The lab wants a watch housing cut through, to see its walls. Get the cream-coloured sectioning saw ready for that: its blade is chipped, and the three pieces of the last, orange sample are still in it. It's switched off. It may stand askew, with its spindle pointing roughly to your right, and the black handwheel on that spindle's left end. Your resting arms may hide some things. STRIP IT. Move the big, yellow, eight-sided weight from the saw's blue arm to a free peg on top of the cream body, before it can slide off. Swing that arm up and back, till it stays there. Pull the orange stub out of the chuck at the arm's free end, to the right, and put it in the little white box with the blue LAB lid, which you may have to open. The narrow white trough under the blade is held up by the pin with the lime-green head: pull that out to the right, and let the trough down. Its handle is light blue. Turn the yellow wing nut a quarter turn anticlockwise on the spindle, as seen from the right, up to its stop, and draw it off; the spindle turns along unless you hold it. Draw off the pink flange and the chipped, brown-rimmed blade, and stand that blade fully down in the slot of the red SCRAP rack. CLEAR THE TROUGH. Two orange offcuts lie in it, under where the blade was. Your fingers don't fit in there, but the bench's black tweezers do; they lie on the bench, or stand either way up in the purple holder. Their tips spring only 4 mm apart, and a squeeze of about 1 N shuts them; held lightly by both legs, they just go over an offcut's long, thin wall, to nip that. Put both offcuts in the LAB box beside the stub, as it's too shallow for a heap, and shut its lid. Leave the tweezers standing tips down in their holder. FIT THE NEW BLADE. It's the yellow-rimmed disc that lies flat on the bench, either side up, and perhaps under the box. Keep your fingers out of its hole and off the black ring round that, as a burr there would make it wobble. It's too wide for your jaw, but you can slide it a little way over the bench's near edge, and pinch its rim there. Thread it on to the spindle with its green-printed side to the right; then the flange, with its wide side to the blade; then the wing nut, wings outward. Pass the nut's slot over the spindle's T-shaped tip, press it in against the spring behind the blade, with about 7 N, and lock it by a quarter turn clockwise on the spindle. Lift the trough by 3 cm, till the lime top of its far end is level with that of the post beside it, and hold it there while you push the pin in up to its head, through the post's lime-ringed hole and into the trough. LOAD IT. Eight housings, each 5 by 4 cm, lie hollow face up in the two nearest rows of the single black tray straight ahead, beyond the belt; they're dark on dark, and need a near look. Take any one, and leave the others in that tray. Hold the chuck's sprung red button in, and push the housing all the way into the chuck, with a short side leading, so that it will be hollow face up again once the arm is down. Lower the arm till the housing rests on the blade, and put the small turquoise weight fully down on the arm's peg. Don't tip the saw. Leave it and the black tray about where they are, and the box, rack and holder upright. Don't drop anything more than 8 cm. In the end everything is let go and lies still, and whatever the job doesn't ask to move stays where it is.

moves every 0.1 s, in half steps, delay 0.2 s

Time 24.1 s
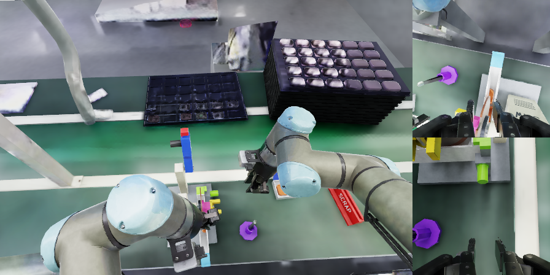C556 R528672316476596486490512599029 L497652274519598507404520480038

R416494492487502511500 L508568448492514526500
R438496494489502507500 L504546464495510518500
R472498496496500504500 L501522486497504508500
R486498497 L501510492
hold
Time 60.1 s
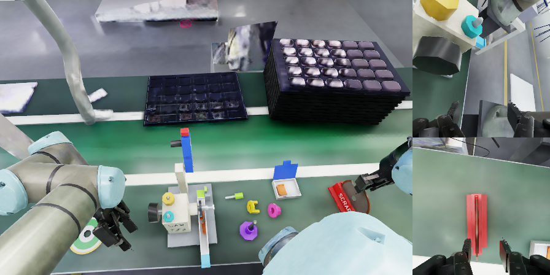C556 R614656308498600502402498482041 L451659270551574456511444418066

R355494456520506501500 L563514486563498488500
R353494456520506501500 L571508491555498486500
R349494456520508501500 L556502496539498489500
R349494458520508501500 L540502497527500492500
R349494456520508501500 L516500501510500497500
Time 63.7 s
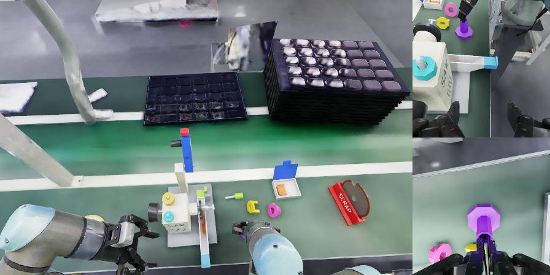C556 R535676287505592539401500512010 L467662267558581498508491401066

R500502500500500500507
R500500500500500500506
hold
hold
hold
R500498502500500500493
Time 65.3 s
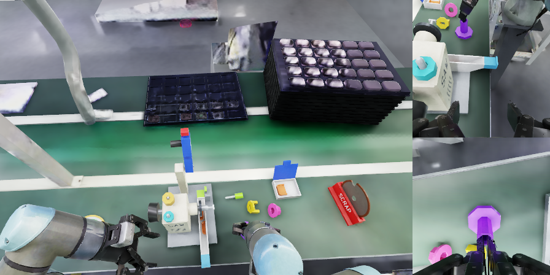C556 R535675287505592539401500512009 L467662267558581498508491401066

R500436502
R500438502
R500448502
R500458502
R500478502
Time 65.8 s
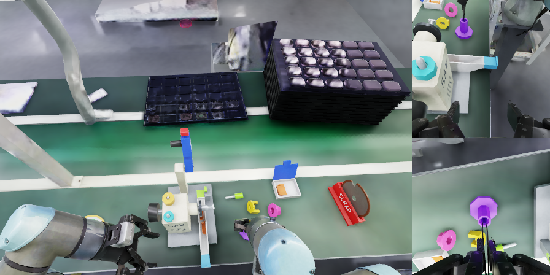C556 R535662287505592539401500512009 L467662267558581498508491401066

R500488502
hold
hold
R500512502
R500524502
R500548500
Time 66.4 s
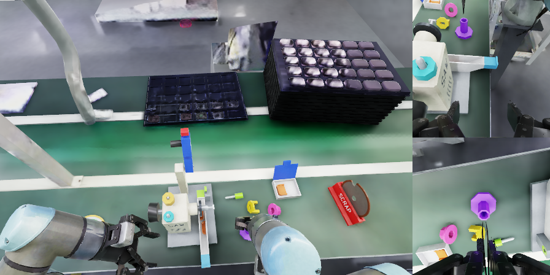C556 R535660287505592539401500512009 L467662267558581498508491401066

R500558500
R500566500
R500564500
R500548500
R500532500
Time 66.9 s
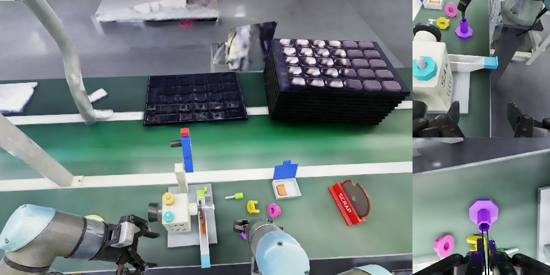C556 R535672287505592539401500512009 L467662267558581498508491401066

R500512502500500500506
R500504500500500500506
hold
R500500500500500500494
R500500500500500500494
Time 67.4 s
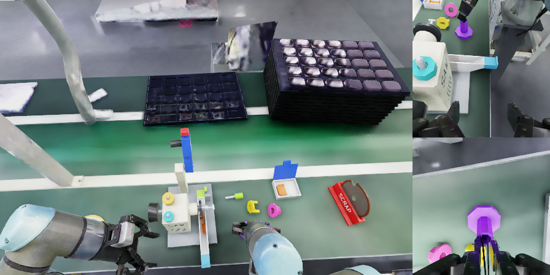C556 R535676287505592539401500512015 L467662267558581498508491401066

R500500500500500500494
hold
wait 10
R500488500
R500476500
R500456502
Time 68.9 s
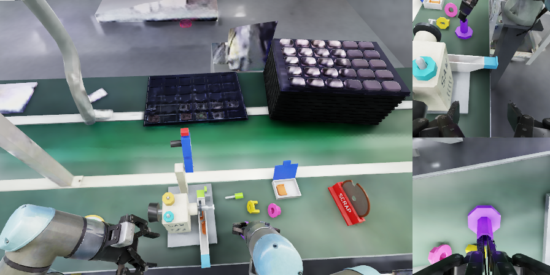C556 R535675287505592539401500512009 L467662267558581498508491401066

R500446502
R500438502
R500440502
R500450500
R500460500
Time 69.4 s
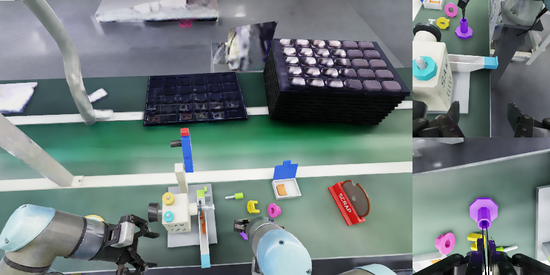C556 R535665287505592539401500512009 L467662267558581498508491401066

R500478500
R500490502
hold
hold
R488500503504498496500
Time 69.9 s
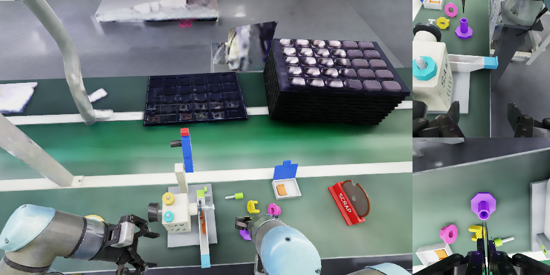C556 R535660287505592539401500512009 L467662267558581498508491401066

R474502504509494493500
R436502502523488488500
R410500500533484486500
R377500476545480491500
R367496457548478497500
R376494437546478507500
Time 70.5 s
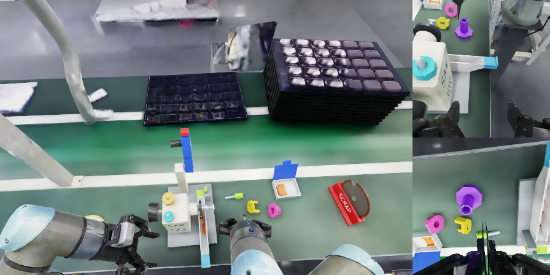C556 R520659287508583556400507504009 L467662267558581498508491401066

R396496433537480513500
R435496447525486514500
R459500461515490509500
R485498485508496505500
R495502492
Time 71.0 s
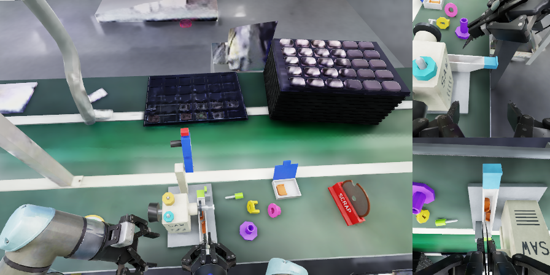C556 R499658274493564576400500491009 L467662267558581498508491401066

hold
hold
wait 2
R502510504494502504500
R503522508487502507500
R503534520487500509500
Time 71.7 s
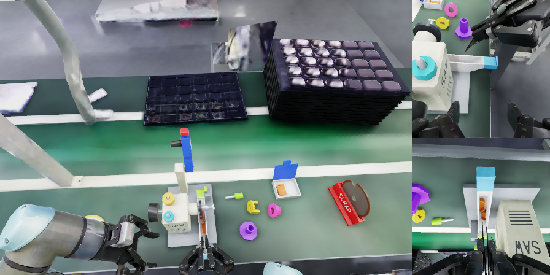C556 R498659273492564577400499490009 L467662267558581498508491401066

R500538526489500507500
R498538532
R498534530
R496528526
R494526524
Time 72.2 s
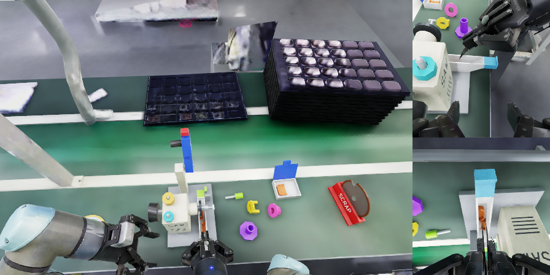C556 R498666279489569572401493491009 L467662267558581498508491401066

R493522516
R495520510
R496510504
R498504502
hold
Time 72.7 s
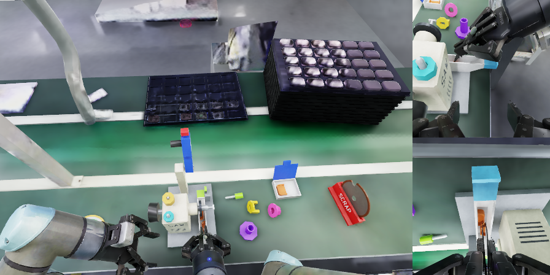C556 R497671282489569572401494491009 L467662267558581498508491401066

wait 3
R500502500
R500506500
R500510500
R502512500
R502508500
R502504500
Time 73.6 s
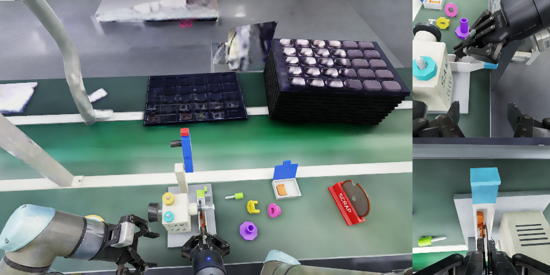C556 R497672282489569572401493491009 L467662267558581498508491401066

hold
hold
R500500500500500500492
R500500500500500500492
R500500500500500500493
hold
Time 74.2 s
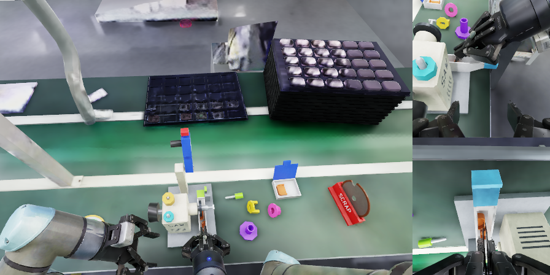C556 R497673282489569572401494491007 L467662267558581498508491401066

R500492500
R500484500
R502472494
R503468488
R506458474
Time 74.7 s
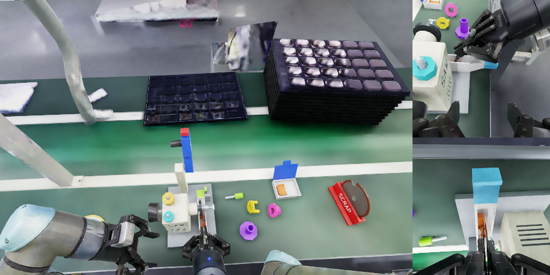C556 R498670282489569572401494491007 L467662267558581498508491401066

R506454464
R509448457
R511450457500500498494
R521462487493498489494
R531474516485496479494
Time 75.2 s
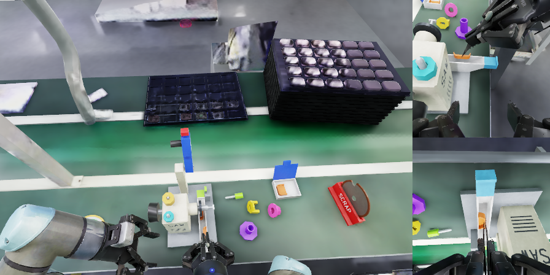C556 R500660274490569571401495491007 L467662267558581498508491401066

R552486556472494464494
R565488573465492456494
R586492590453490449494
R594498591443488450494
R602506585433488457494
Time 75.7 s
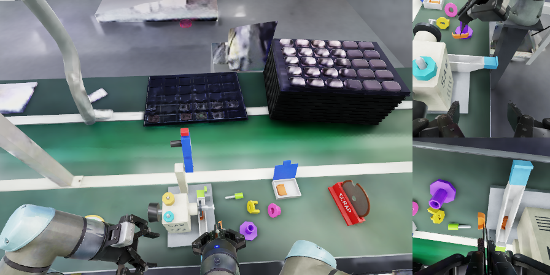C556 R511658285508583555403519485007 L467662267558581498508491401066

R601512577428488467494
R602516565423488481494
R600514557420488493494
R599510547421490511494
R593508542422494523494
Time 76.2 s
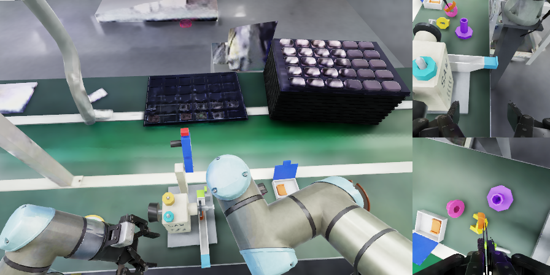C556 R534660302526597504412525461007 L467662267558581498508491401066

R586506538429498539494
R580506538435500548494
R574504535446506560494
R570502537453510565494
R567502541467518572494
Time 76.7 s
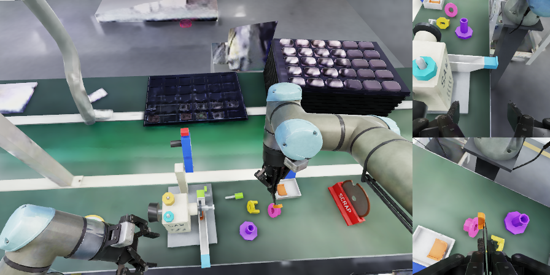C556 R553662310498588453413475457007 L467662267558581498508491401066

R567504545477520575494
R569510547491528576494
R569514549497530574494
R573526547509538571494
R573536547515540569494
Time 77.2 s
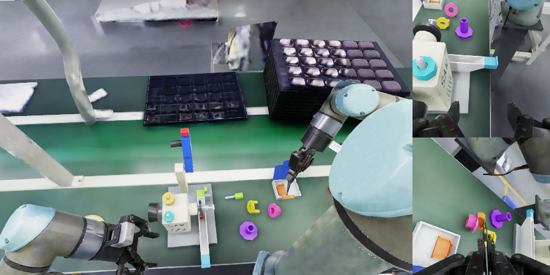C556 R569663320444562445438425478007 L467662267558581498508491401066

R568542539520540560494
R560540534519536551494
R541528521514526533494
R529520514508518523494
R512508505503506508494
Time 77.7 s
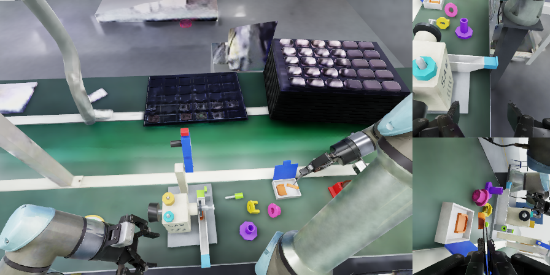C556 R583671329410534473471407480007 L467662267558581498508491401066

R506504502
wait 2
R500508498500498500494
R498516494500496500494
R499532492500492500494
R497542490500490500494
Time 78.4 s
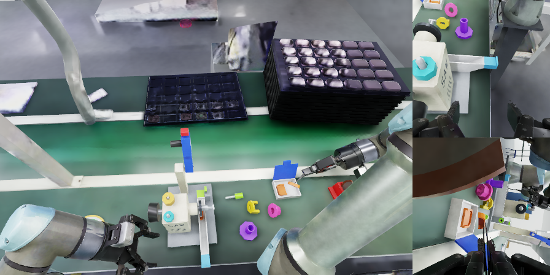C556 R584674329408531475474406479007 L467662267558581498508491401066

R498540494500494500494
R500530496
R500514498500500500514
R498506498
hold
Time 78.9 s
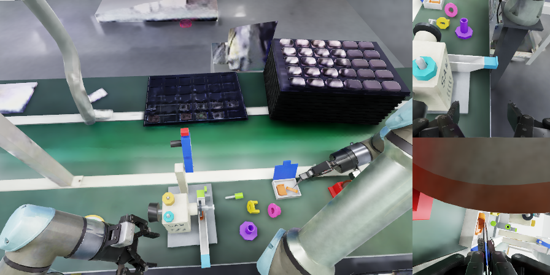C556 R584681328409532472474406478007 L467662267558581498508491401066

R498500500500500500491
R500500500500500500488
R500500500500500500489
hold
hold
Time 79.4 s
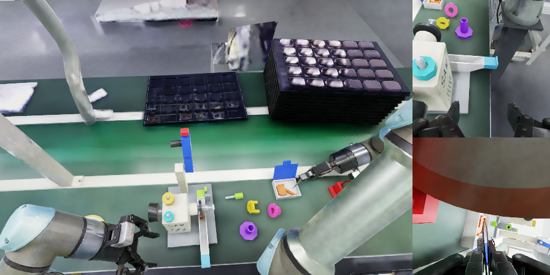C556 R584681328409532472474406478008 L467662267558581498508491401066

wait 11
R506492502
R514484505
R518460505
R516444505
R492440499509498489500
